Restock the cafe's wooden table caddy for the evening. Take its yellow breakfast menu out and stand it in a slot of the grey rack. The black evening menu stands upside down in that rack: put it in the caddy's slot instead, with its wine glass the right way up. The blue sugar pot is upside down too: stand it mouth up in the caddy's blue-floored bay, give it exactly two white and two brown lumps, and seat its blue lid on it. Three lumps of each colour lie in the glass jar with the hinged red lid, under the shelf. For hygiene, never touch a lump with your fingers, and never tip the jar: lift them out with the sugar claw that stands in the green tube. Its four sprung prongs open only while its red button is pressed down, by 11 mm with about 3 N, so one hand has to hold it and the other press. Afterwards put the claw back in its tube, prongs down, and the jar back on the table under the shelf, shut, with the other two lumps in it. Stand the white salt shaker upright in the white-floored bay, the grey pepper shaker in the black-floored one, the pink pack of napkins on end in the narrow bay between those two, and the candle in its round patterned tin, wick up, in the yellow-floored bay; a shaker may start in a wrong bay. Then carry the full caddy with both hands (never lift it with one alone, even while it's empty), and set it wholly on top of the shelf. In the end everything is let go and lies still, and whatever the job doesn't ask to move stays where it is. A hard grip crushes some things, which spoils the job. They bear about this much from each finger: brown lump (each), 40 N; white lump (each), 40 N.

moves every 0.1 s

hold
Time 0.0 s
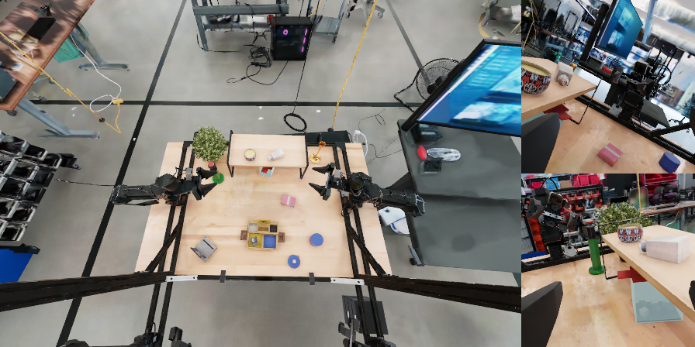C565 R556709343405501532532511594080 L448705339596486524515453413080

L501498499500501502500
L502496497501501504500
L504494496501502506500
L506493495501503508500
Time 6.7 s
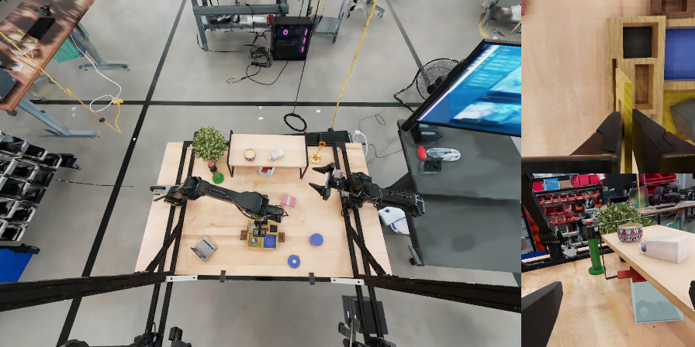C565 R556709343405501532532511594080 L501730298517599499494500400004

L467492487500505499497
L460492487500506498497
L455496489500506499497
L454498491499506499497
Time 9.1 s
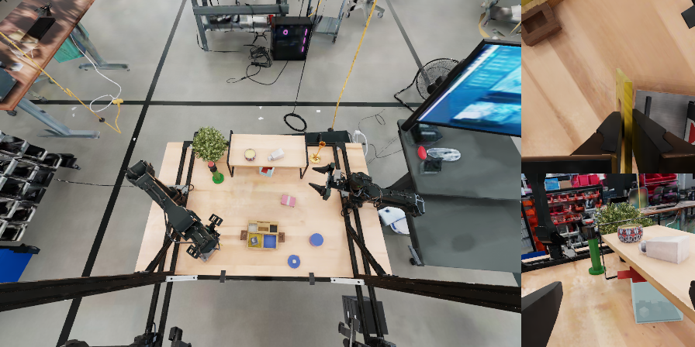C565 R556709343405500532532511594080 L443731274523596484444499417004

L455512488498516497497
L481505496499506498497
L496501500
hold
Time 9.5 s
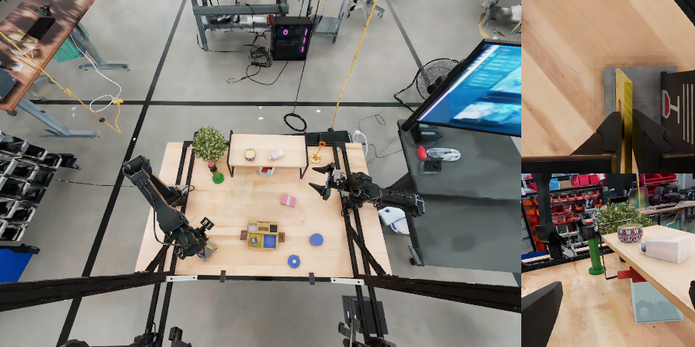C565 R556709343405500532532511594080 L435733272524595480437500422004

hold
hold
L499503500
L498507501500500501497
L499505500
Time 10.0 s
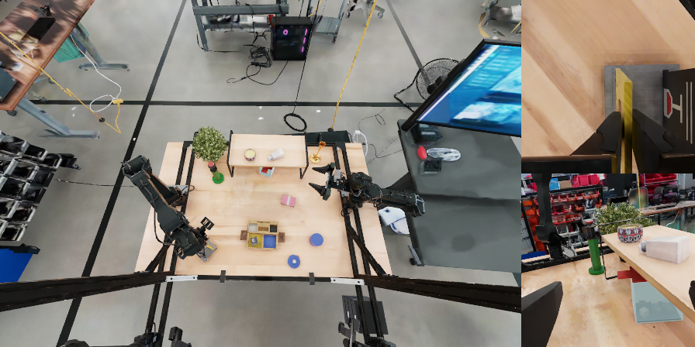C565 R556709343405500532532511594080 L435734272524595480437500422004

L498503501
L498504502
L497506502
L497506502
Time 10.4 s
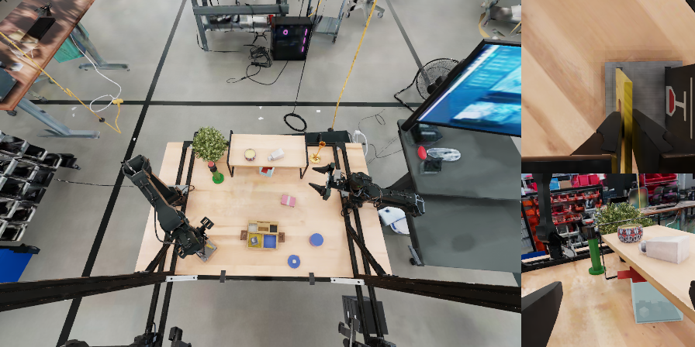C565 R556709343405500532532511594080 L434735273524595480437500422004

L498505501
L499505501502500502497
L500506500503500504497
L500507500503500504497
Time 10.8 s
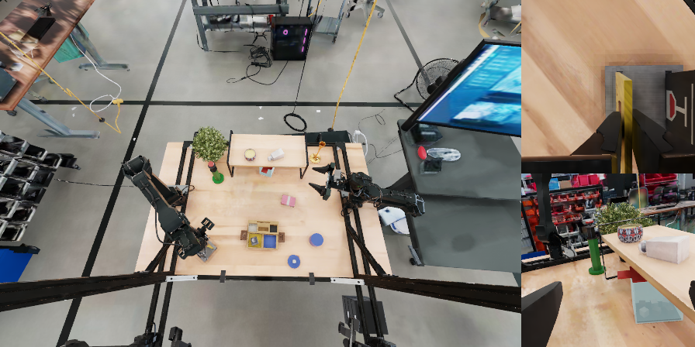C565 R556709343405500532532511594080 L435736272524595480437500422004

L500507500503500504497
L500508500504500505497
L500508500504500505497
L499507501503501504497
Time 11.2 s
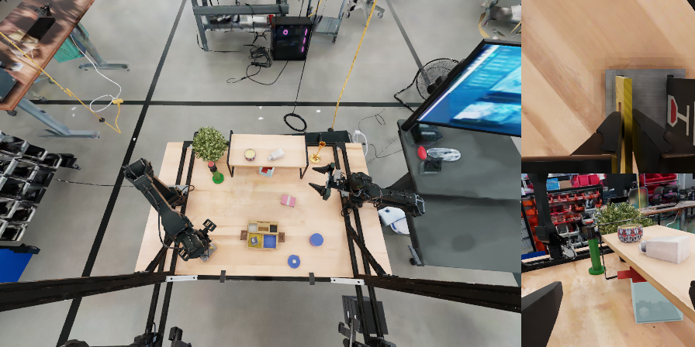C565 R556709343405500532532511594080 L436737271521596483438499422004

L498508501503501505497
L499508500504500505497
L500508499504500505497
L499507500503500504497
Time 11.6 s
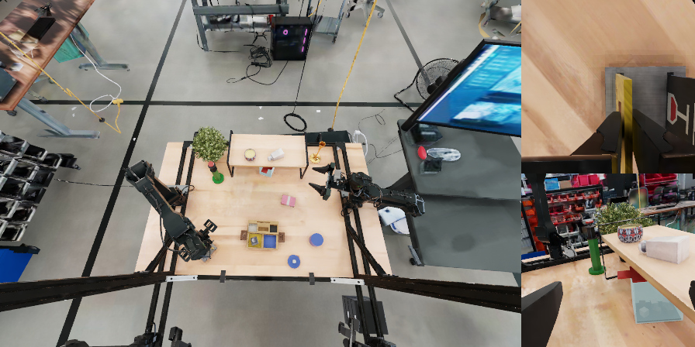C565 R556709343405500532532511594080 L437736271517597485438499422004

L498507501502500503497
L498506501
L498506501
L498507501
L497507502
L497507502
L498506501
L498506502
L497507502
L498506501
L498507501
L498506501
L498506502
L498506502
L497507501
L498502501
L497497502
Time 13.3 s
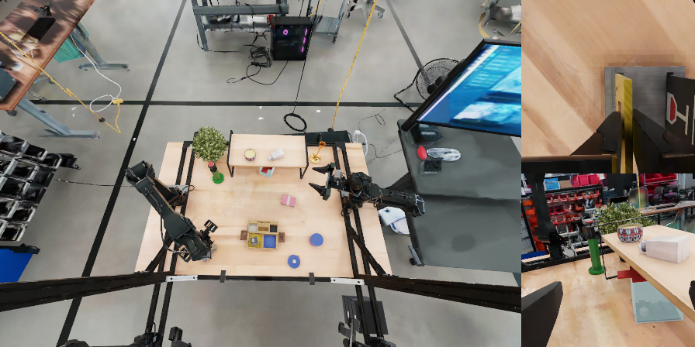C565 R556709343405501532532511594080 L437736271516598486438499422004

L498492501
L498491502
L498490502497501497497
L499489501493500491497
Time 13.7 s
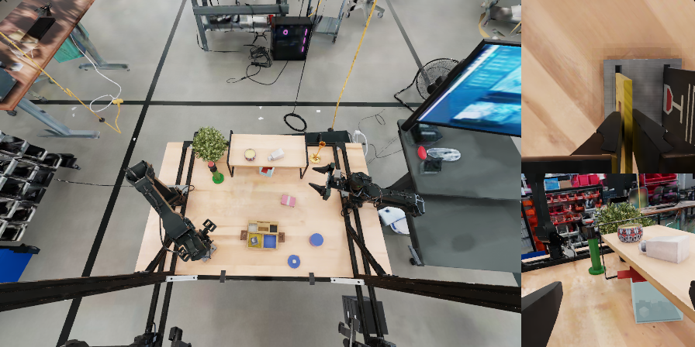C565 R556709343405501532532511594080 L435734271516598486437499422004

L498492501491500489497
L498494501491500489497
L499497501495500493497
L501499500498500497497
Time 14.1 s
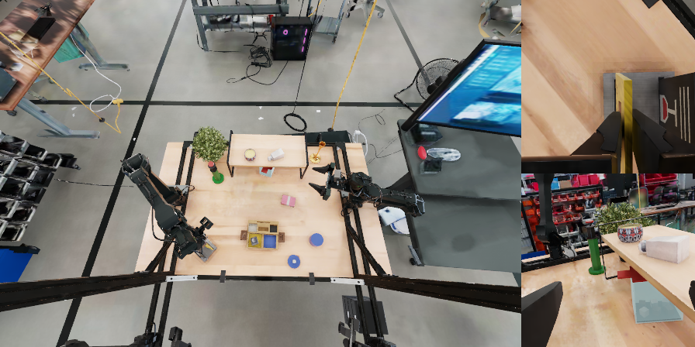C565 R556709343405501532532511594080 L435732272528593476437499423004

hold
hold
hold
hold
L499503500
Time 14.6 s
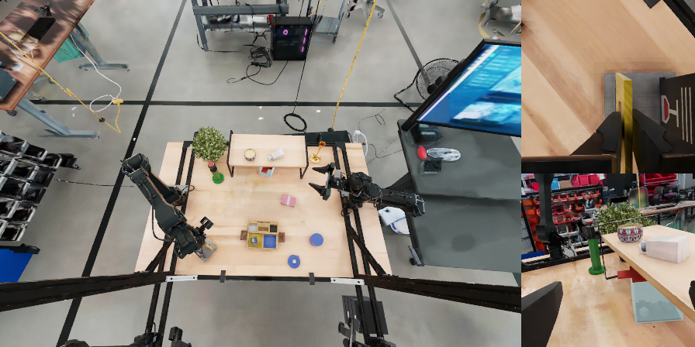C565 R556709343405501532532511594080 L435732272528593477437499422004

L499507500
L499506501
L498504501
L498505502
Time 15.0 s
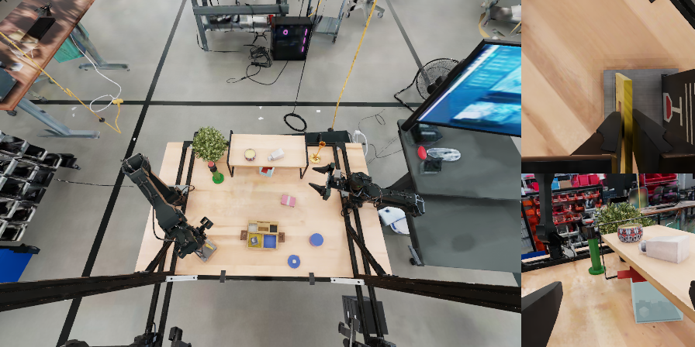C565 R556709343405501532532511594080 L434735272528593476437499423004

L497506502
L498506502
L498504501
L500504500501500502497
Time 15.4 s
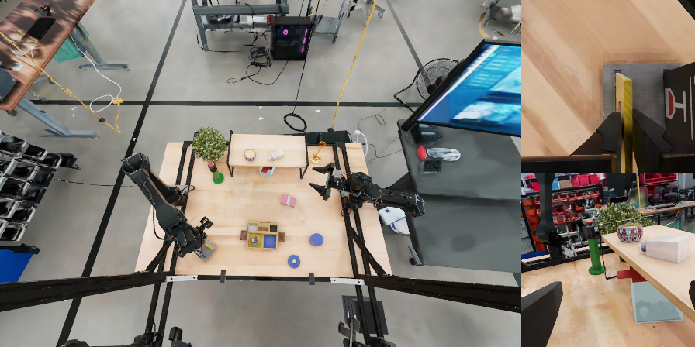C565 R556709343405501532532511594080 L433736273528593476437499423004

L501504499
L502504499502500503497
L501504499502500503497
L502503498502500503497
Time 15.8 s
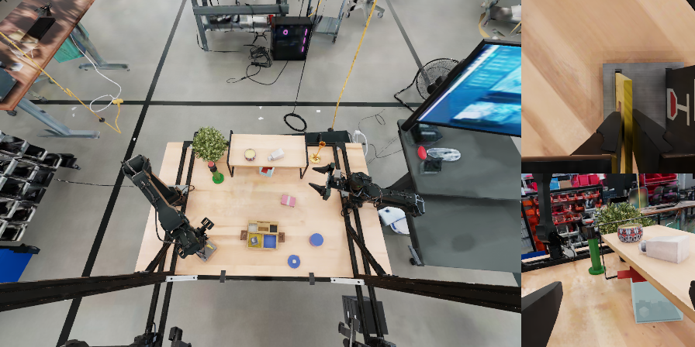C565 R556709343405501532532511594080 L434738272524595479437499422004

L502504498503500503497
L502503498503500503497
L502503499502500503497
L503503498502500503497
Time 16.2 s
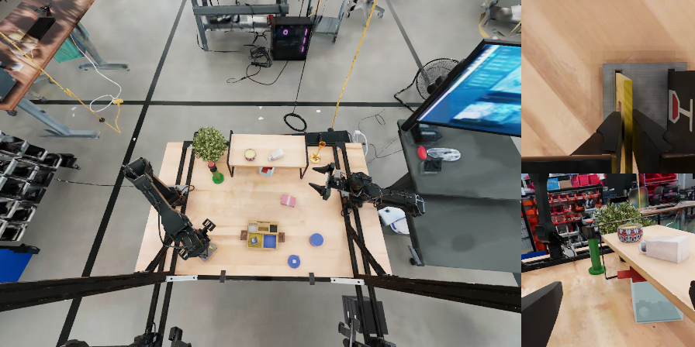C565 R556709343405501532532511594080 L435739272520596482437499422004

L503503497503501503497
L502503499503500503497
hold
hold
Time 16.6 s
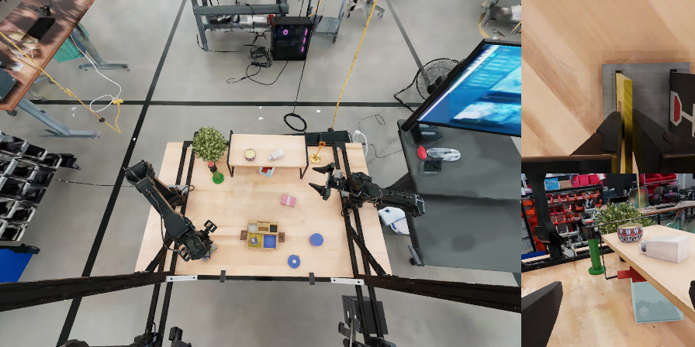C565 R556709343405501532532511594080 L436740271517597485437499422004

hold
hold
L500500500500500500515
L500501500500500500515
L500500500500500500512
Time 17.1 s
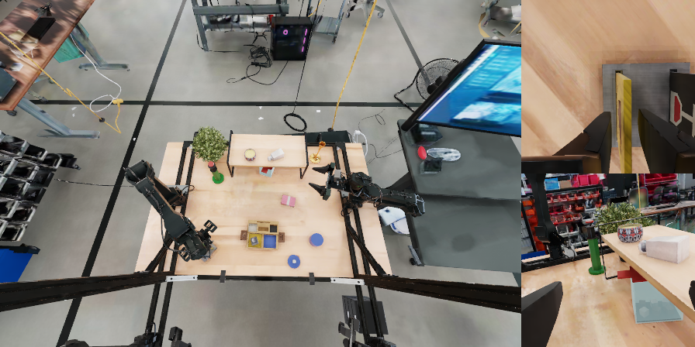C565 R556709343405501532532511594080 L436740271517597485437499422015

hold
hold
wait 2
L500495500
L499490501
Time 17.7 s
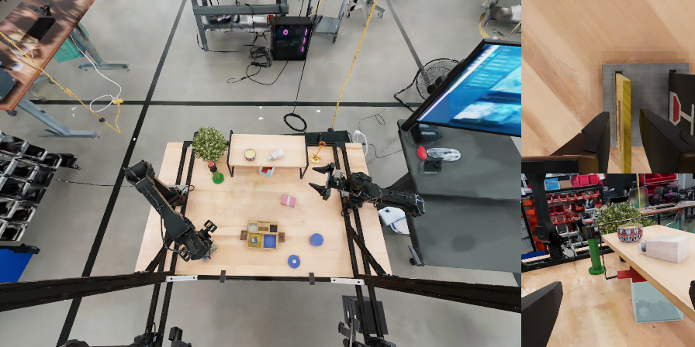C565 R556709343405501532532511594080 L436739271517597485437499422017

L498486501
L498486502
L498486502500500500540
L499486502500500500540
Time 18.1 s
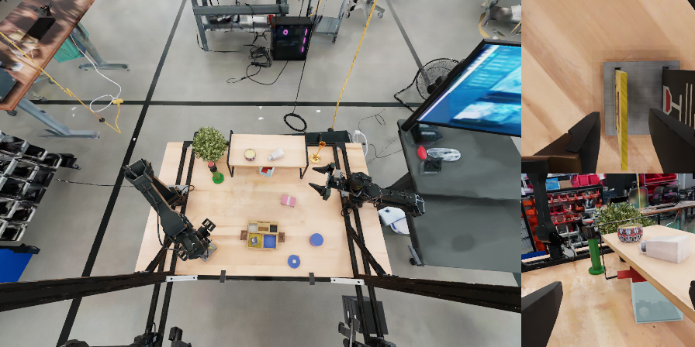C565 R556709343405501532532511594080 L435734272517597485437499422028

L498485501499500500540
L498485501499500500531
L499492501500500500520
L500497500500500500508
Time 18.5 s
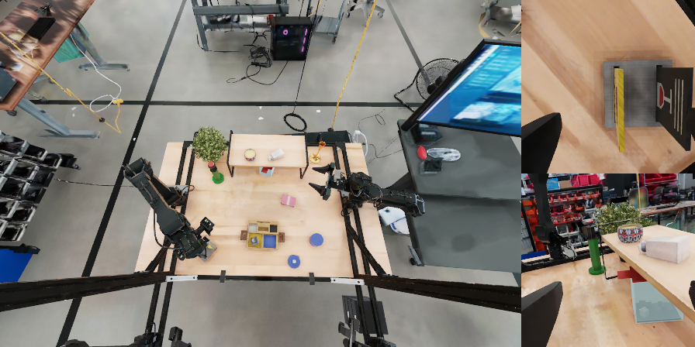C565 R556709343405500532532511594080 L435729272517597484437499423078

hold
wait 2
R497503495501497498500
R491512482503490492500
R485524463506479485500
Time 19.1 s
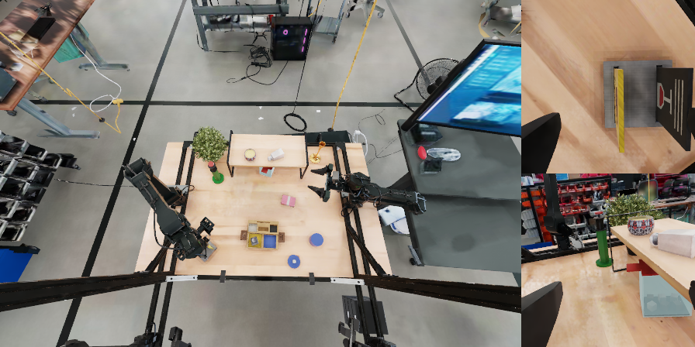C565 R555711340404504527527509596080 L435729272517597484437499423078

R485535445510469479500
R491543430512460476500
R503547421513455476500
R516548418512451477500
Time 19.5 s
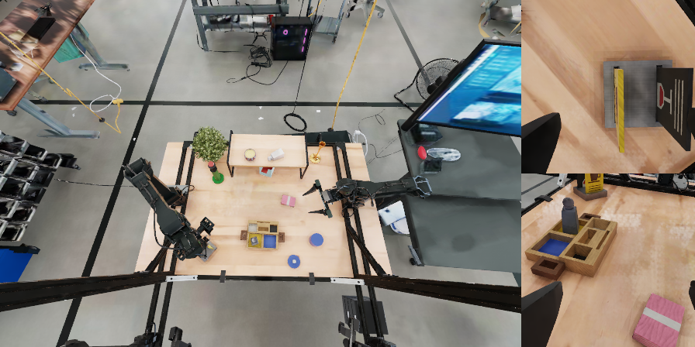C565 R552730310412538473468492594080 L435729272517597484437499423078

R529545424511451480500
R538539434509454483500
R541531447506460486500
R535522463504470489500
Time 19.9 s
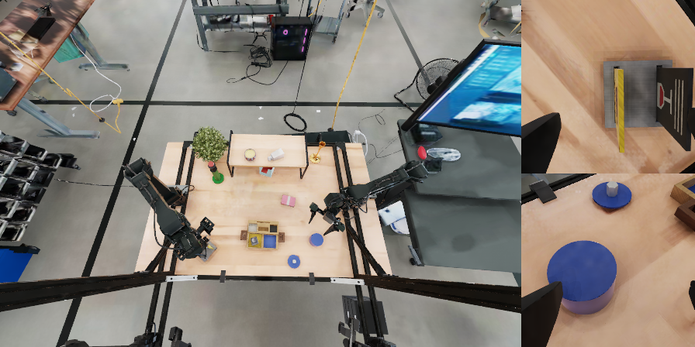C565 R565744287448560439422496562080 L435729272517597484437499423078

R523512479502482493500
R510505491501492497500
R502501498
hold
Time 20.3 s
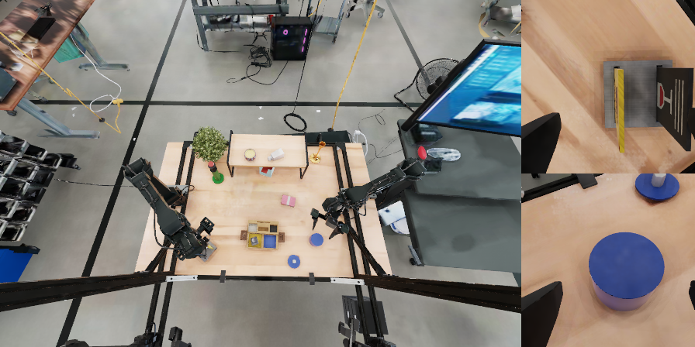C565 R570747282462564433413500549080 L435729272517597484437499423078

hold
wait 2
R497504497
R495508494
R492510490
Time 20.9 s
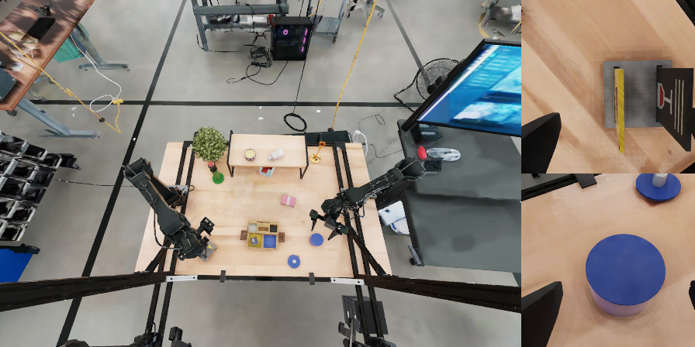C565 R569748281462564433412499548080 L435729272517597484437499422078

R491513488
R493512488
R494511489
R496508492
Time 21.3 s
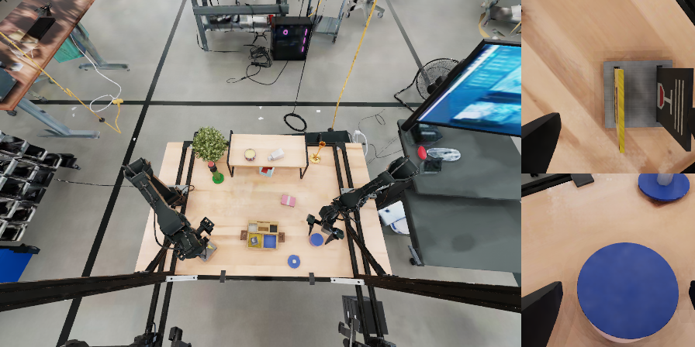C565 R566753276462564433412500548080 L435729272517597484437499422078

R497506494
R499504497499501500470
R499502500499501500470
R500500501500500500481
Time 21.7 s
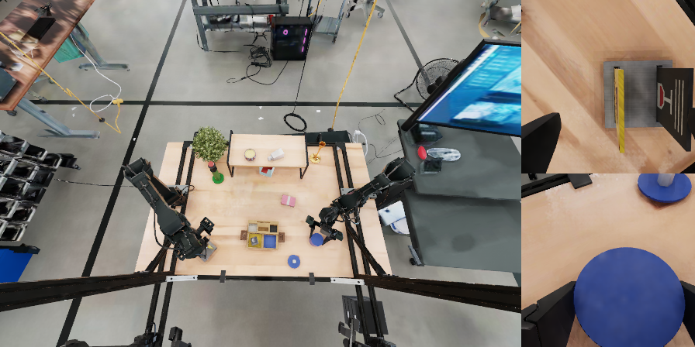C565 R565754275462563432413500549060 L435729272517597484437499422078

R501501500501500500492
R500500500500500500492
R501500500500500500492
R500496500
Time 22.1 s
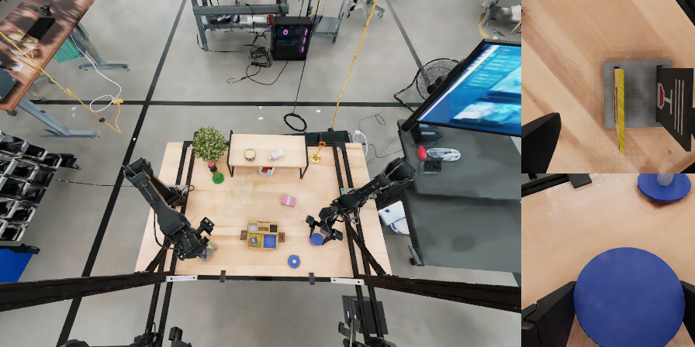C565 R566754275462563433413500549060 L435729272517597484437499422078

R500491500
R500487500
R500486500
R500491500
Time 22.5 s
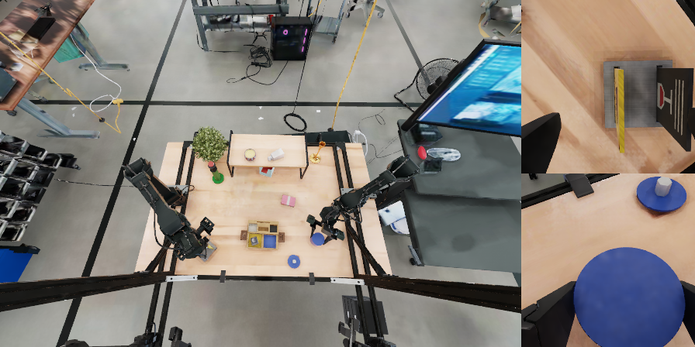C565 R566750275462564433413500549060 L435729272517597484437499422078

R499496500
hold
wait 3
R499498499
R496495498500498503490
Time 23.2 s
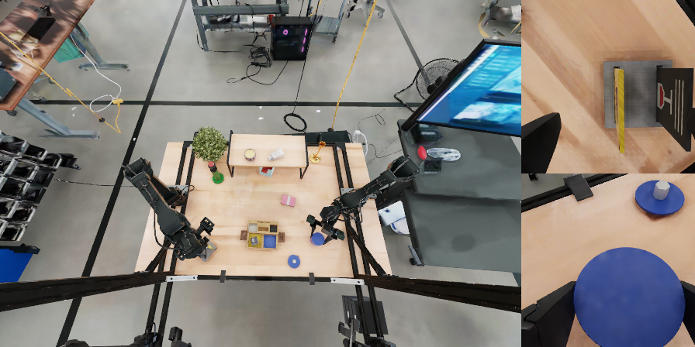C565 R565749274462563433413499549060 L435729272517597484437499422078

R490490496499496508490
R485486495499494513490
R481481494500493516490
R477477494501492519490
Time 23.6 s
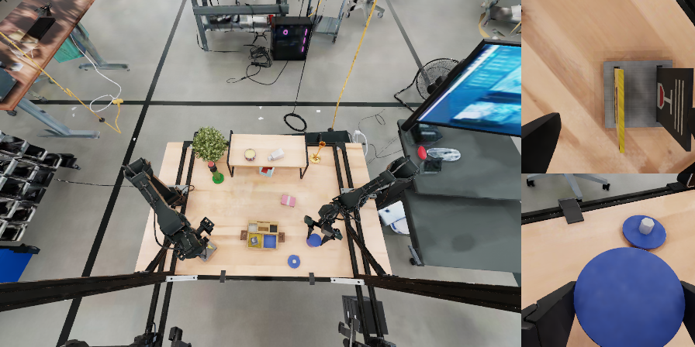C565 R559743272457555429410483541060 L435729272517597484437499422078

R474472494501491523490
R471469495502491527490
R470466496503491529490
R469463497504491531490
